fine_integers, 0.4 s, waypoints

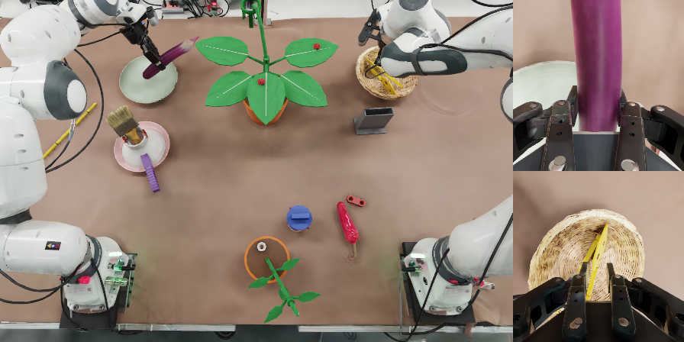R 690 -419 133, 29 -17 -94, 82 -47 34, 24. L 685 380 103, -27 -44 -86, -85 -31 43, 35. Camera -84 17 1053, 35 1 -94, 0 -100 -1
68974,-41948,13349,24502,14239,2449,2388,68489,38039,10295,21851,-14092,168,3508

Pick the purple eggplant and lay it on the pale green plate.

68963,-41936,13330,24505,14236,2448,2342,66272,44260,8735,23178,-13776,-1602,34
